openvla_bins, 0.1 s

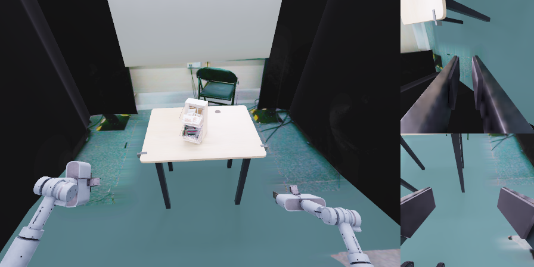R 399 289 902, -1 10 99, 100 -1 1, 88. L -463 214 845, -5 21 98, 7 98 -21, 16. Base. Camera 887, -1 -76 -65

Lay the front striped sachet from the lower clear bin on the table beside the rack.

128 128 128 128 128 128 254 128 128 128 128 128 128 42 132 128 126
